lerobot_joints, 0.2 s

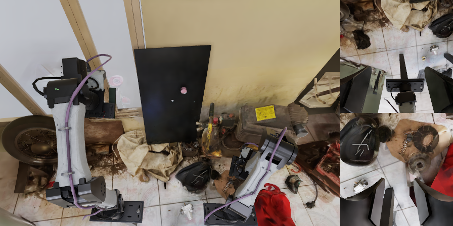R joints -28 122 18 42 -8 -13, 219 -330 329, 47 -9 -88, -23 -97 -2, 47. L joints 11 84 109 -87 6 10, 271 270 778, 48 -1 -88, -2 -100 0, 87. Camera -116 13 1379, 56 1 -83, 3 -100 0
{"right_j1.pos": -28.5, "right_j2.pos": 122.3, "right_j3.pos": 17.9, "right_j4.pos": 41.9, "right_j5.pos": -8.3, "right_j6.pos": -13.2, "right_grip.pos": 54, "left_j1.pos": 11.0, "left_j2.pos": 84.5, "left_j3.pos": 109.4, "left_j4.pos": -87.1, "left_j5.pos": 5.9, "left_j6.pos": 10.4, "left_grip.pos": 100}

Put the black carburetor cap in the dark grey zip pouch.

{"right_j1.pos": -30.2, "right_j2.pos": 134.2, "right_j3.pos": 20.8, "right_j4.pos": 57.5, "right_j5.pos": -10.3, "right_j6.pos": -14.3, "right_grip.pos": 53, "left_j1.pos": 11.0, "left_j2.pos": 84.5, "left_j3.pos": 109.4, "left_j4.pos": -87.1, "left_j5.pos": 5.9, "left_j6.pos": 10.4, "left_grip.pos": 100}
